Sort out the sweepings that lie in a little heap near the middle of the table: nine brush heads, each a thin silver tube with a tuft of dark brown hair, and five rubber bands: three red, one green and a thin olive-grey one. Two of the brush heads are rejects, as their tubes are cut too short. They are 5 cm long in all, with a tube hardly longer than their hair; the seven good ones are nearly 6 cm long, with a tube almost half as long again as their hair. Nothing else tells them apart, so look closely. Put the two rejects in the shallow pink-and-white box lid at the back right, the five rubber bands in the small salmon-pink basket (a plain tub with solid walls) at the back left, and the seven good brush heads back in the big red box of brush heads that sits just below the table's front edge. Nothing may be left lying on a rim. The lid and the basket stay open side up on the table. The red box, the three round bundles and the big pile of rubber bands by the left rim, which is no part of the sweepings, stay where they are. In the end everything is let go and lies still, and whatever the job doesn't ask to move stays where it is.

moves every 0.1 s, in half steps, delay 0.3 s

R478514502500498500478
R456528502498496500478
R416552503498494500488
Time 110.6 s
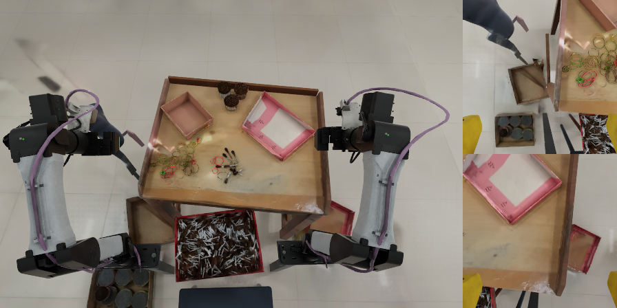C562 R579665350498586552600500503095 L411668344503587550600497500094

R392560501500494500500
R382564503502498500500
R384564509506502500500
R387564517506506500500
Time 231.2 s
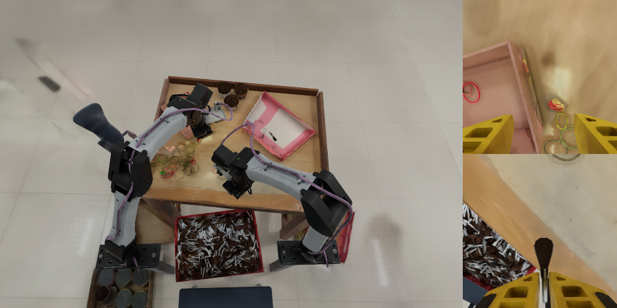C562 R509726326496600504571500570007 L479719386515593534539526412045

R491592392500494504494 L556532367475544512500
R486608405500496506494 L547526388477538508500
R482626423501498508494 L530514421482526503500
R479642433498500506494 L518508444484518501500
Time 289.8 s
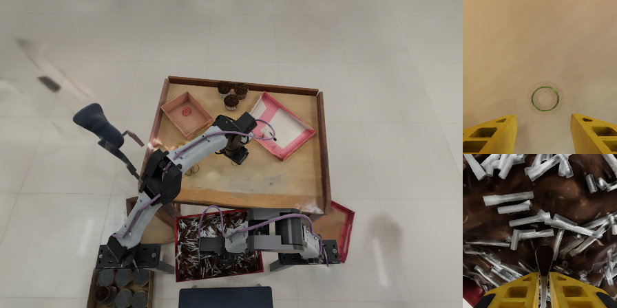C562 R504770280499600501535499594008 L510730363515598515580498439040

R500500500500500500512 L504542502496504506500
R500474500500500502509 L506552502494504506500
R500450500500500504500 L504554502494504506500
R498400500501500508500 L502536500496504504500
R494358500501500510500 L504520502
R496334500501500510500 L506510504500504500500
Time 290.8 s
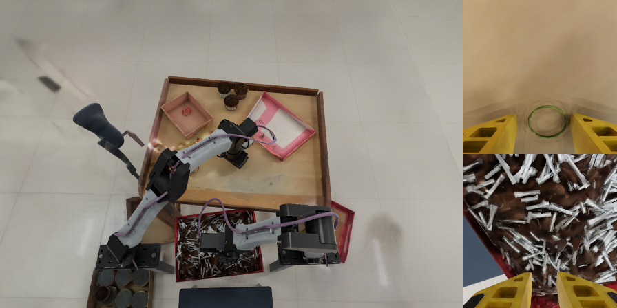C562 R502750280491600501535502594019 L511741363510599511580498440040

R526378500 L500514498
R526414500500500496500 L500514498
R522436500500500498500 L500514498
R516458501 L500514498
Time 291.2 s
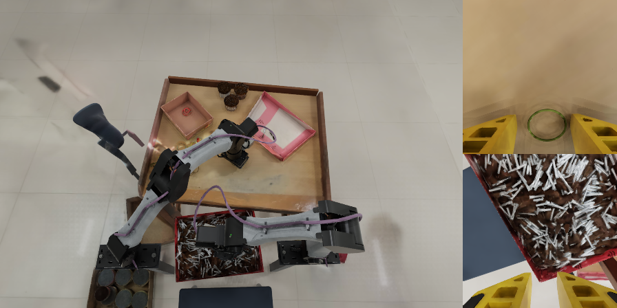C562 R500727280488599501535503594019 L511741364510599511580498440040

R508466501 L500514498
R500470500500500506500 L500514498
R496472500501500508500 L500514498
R492472501501500510500 L500514498
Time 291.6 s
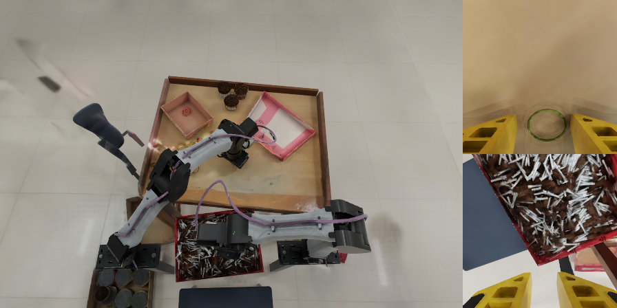C562 R503720280492600501535502594019 L511741364510599511579498439040

R492472501501500510500 L500514498
R492474501501500508500 L500514498
R494484500 L500514498
R498496500 L500514498
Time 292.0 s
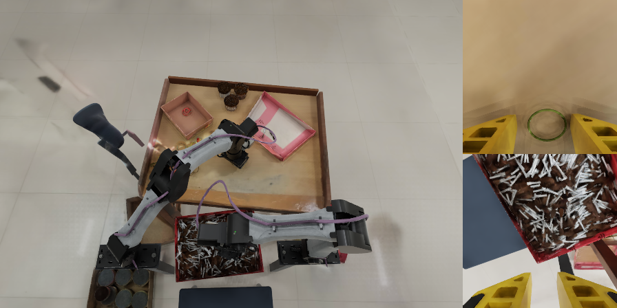C562 R504720280492600501535502594019 L511741364510599511579498439040

L500514498
L500512498
L500514498
L500514498
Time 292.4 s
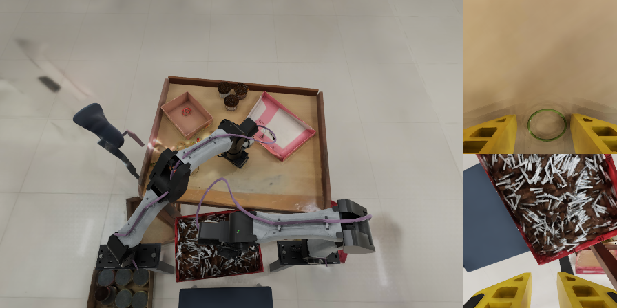C562 R502716280488599501535503594019 L511741364510599511579498439040

L500514498
L500514498
L500514498
L500514498498502502477
L500514498498502502477
L500512496498502502487
L500512496498500502492
L500512496498500502492
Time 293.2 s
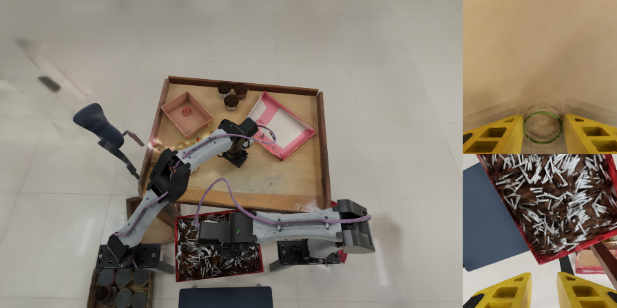C562 R503716280488599501535503594019 L511741364510599511579499439030

L500512496498500502492
L500494496500500500490
L502474498504500498490
L502426496509500489490
L502378496517502483490
L502360498518502480490
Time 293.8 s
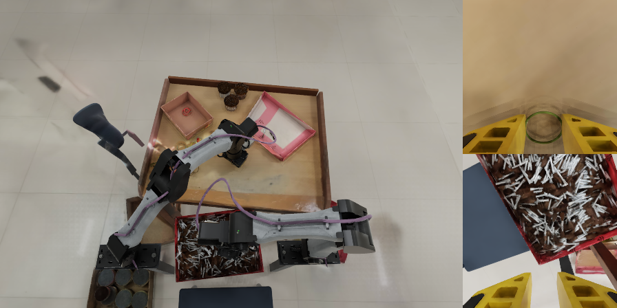C562 R503716280488599501535503594019 L511741364510599511579499439026

L508346505522500478490
L508378505519500482490
L504418502513500489490
L502448500507500493490
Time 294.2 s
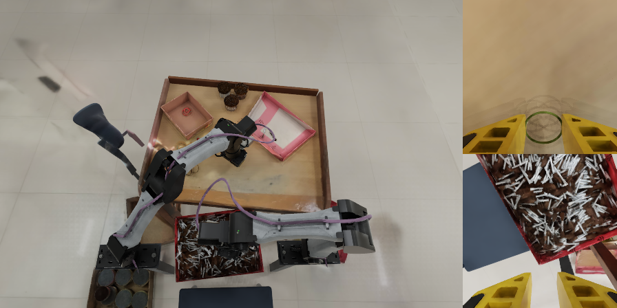C562 R503716280488599501535503594019 L510734363514598514579498438026

L500456498506500496490
L500456498506500496490
L500456498506500496490
L500456498506500496490
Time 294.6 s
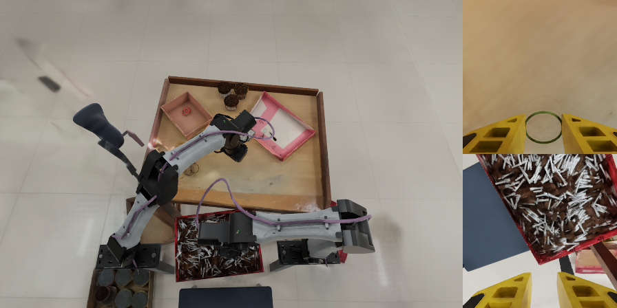C562 R503716280489599501535503594019 L511726364518597518578497438026

L500460498506500496490
L500470500
L498486500
hold
L498508502
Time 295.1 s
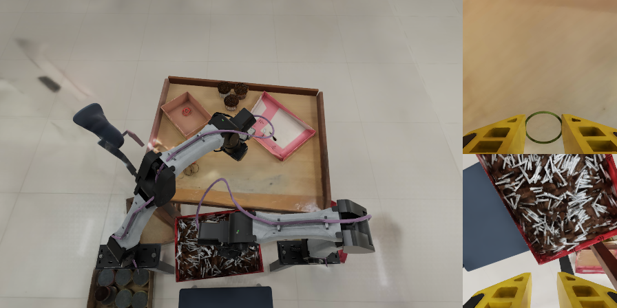C562 R503716280489599501535503594019 L511722364521596521578497438026

L500506502
L500506502
L500506502
L502506502
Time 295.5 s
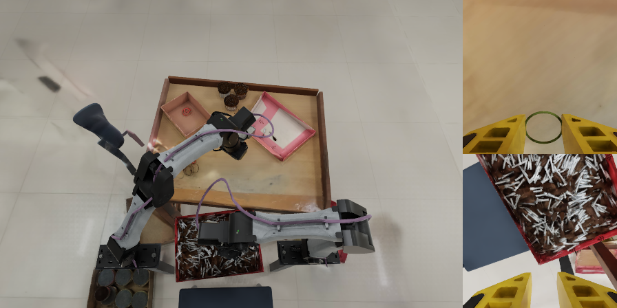C562 R503716280489599501535503594019 L511720363521596521578497438026

L500506502
L502506502
L502506502
L502506502
L484504521504500502490
L465502541508500501490
L434496576514502503490
L402490606522502504490
L382478628527502506490
L380464630531504506490
L390452627534508503490
L398446625536512503490
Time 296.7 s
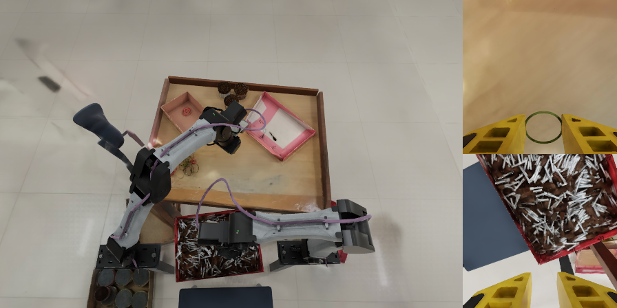C562 R503716280489599501535503594019 L505721371520595524578499437026

L400446626538512503490
L398448633538512503490
L398466635538510503490
L398492635535510505490
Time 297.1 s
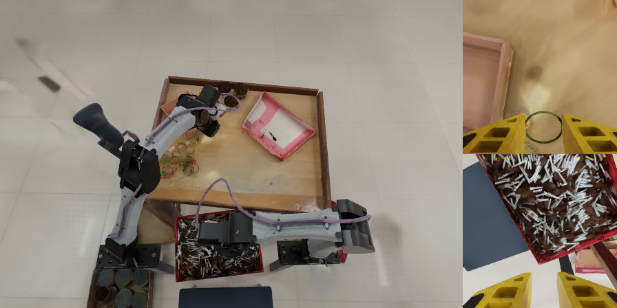C562 R503716280489599501535503594019 L485721390517593533578508438026

L409552620529510506490
L422596607523510506490
L454614572514510505490
L482614546510510501490
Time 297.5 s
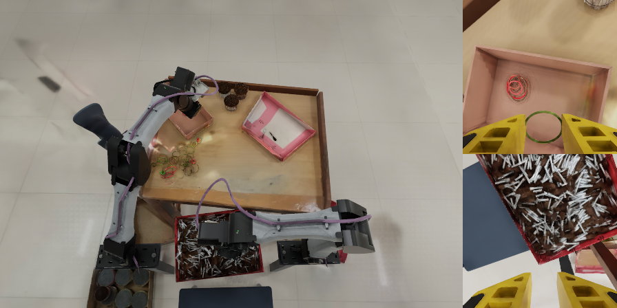C562 R503716280489599501535503594019 L468713410517585550577520440026

L500586526508510499490
L506558520510508497490
L508530519510506495490
L507518515508504495490
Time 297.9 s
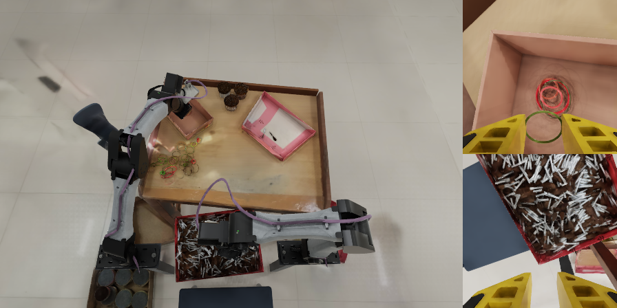C562 R503716280489599501535503594019 L456728422514582555575527440026

L507516511506504496490
L506520506
L504522502
L502524500
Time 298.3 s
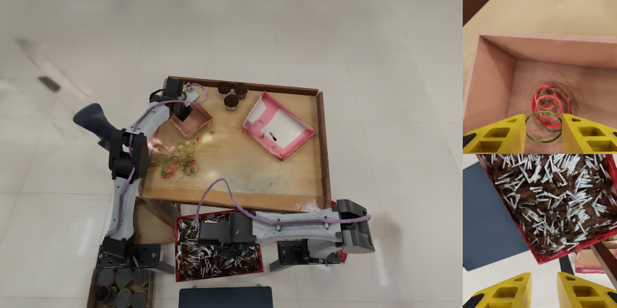C562 R503716280489599501535503594019 L456733424515580557574529439026

L502520500
L502512502
L500508502
L498506500
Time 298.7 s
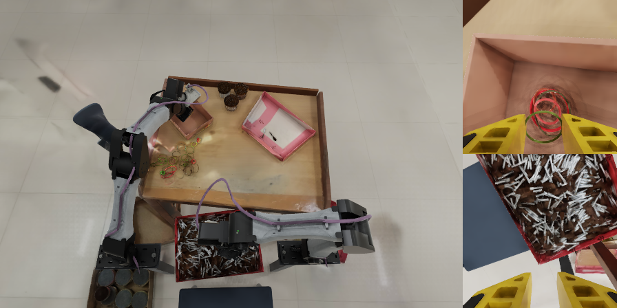C562 R503716280489599501535503594019 L457734424517580558574529439026

L498504498
L498504498
L496502498
hold
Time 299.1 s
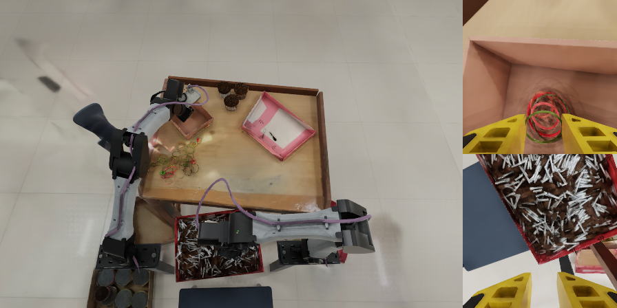C562 R503716280489599501535503594019 L457735424518579558573529438026

hold
L498500500498498500514
L498502500498498500512
L498500500498498500508
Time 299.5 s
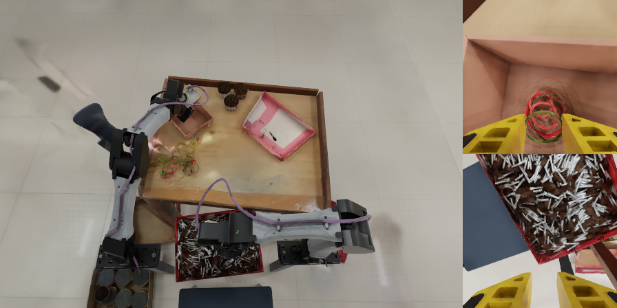C562 R503716280489599501535503594019 L457736424518579558573529438026

hold
L498492500
L498492502
L498462504
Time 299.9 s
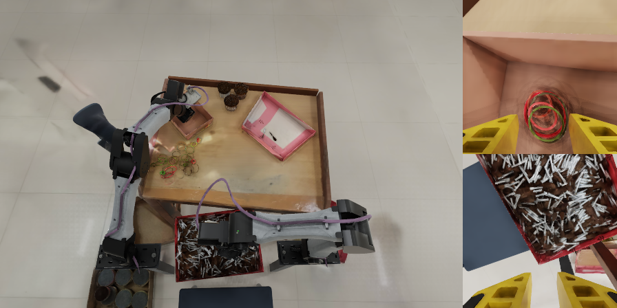C562 R503716280489599501535503594019 L457737424518580557573528438038

L498434504
L492396473500498502500
L483374435494500502500
L475376408490500503513
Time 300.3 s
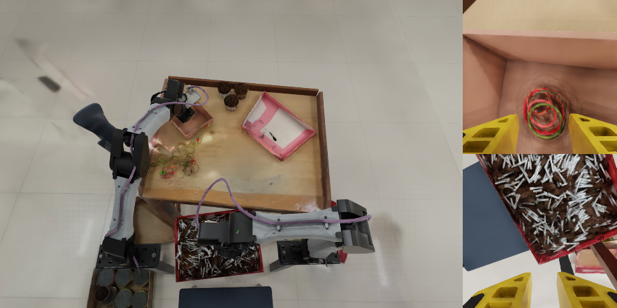C562 R503716280489599501535503594019 L457735424518581557573528438038

L474374404494500502513
L478406422496498502507
L483448437
L487482457494498502500
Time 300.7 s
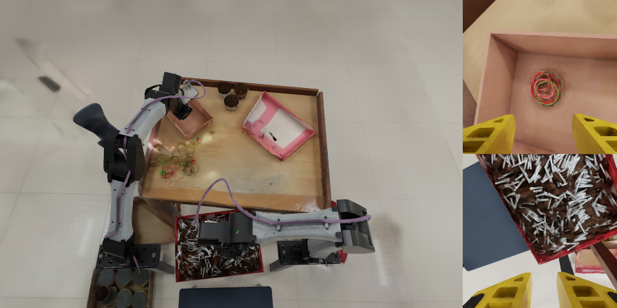C562 R503716280489599501535503594019 L456725418517583553573526437043

L489496469494500502500
L494486480
L495478488
L495476490
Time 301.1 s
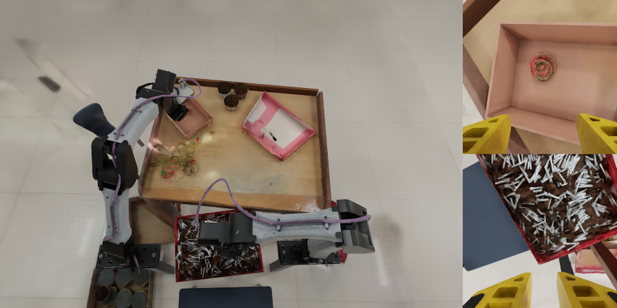C562 R503716280489599501535503594019 L454714409516584552573525436050

L495476490
L495476490
L498478494
L498484498
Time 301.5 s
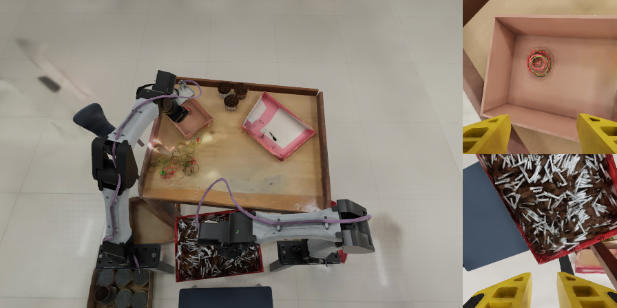C562 R503716280489599501535503594019 L453715408516585551573525436050

L498496500
L498506500
L498508500
L498506500
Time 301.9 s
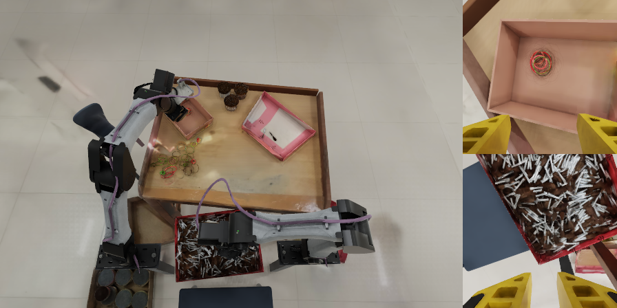C562 R503716280489599501535503594019 L453711407516584552573526436050

L498504502
L500504502
L500504502
L500504502
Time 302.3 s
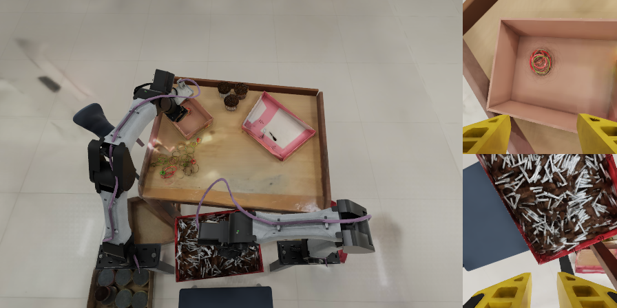C562 R503716280489599501535503594019 L453711407516584552573525436050

L500504502
hold
hold
hold
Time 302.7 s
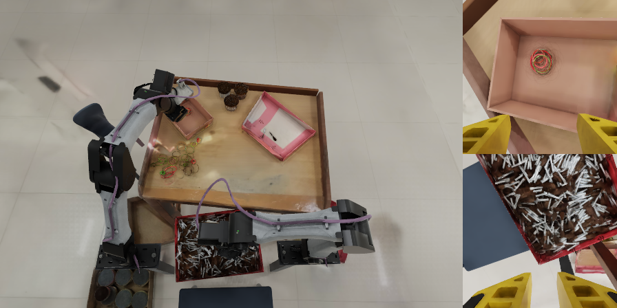C562 R503716280489599501535503594019 L453711407516584552573526437050

hold
hold
hold
hold
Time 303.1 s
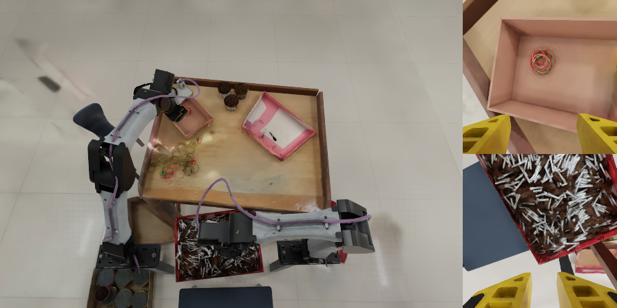C562 R503716280489599501535503594019 L453711407516584552573526437050

hold
hold
hold
hold
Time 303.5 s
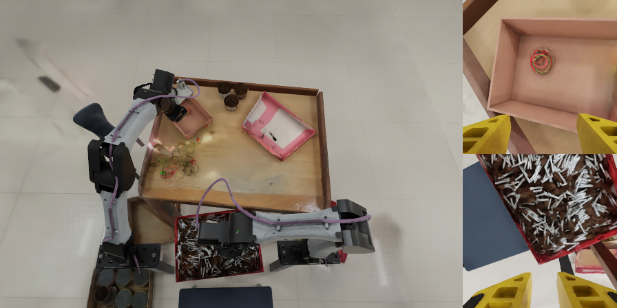C562 R503716280489599501535503594019 L453711407516584552573526436050

done
